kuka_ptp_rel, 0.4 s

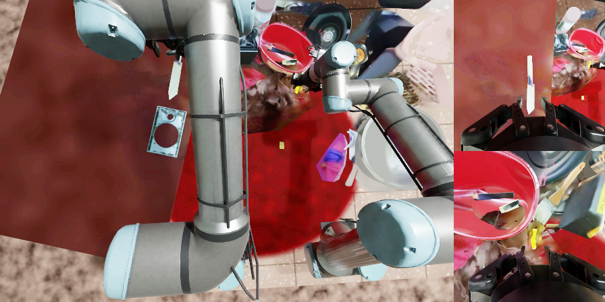R joints 91 -57 87 -125 -92 -157, 687 -110 70, 8 -3 -100, -37 -93 0, 49. L joints 90 -60 42 -71 -90 -168, 678 383 391, -1 1 -100, -22 -98 -1, 50. Camera 373 246 896, 6 -2 -100, -5 -100 1

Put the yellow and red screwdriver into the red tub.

R: PTP_REL {A1 -0.05, A2 1.35, A3 0.59, A4 -1.93, A5 0.00, A6 -0.04}
R: GRIP(49.7)
